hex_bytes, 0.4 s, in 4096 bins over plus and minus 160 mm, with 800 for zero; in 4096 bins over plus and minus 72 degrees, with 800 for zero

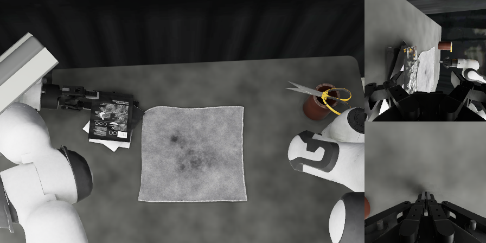R 412 1238 308, 0 100 0, -27 0 -96, 1. L -264 1187 465, 96 28 0, 28 -96 1, 85. Camera 1268, 0 95 32, 100 0 0

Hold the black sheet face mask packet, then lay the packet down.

7FF7F271D800800800B937F77AB7D97F7800801787
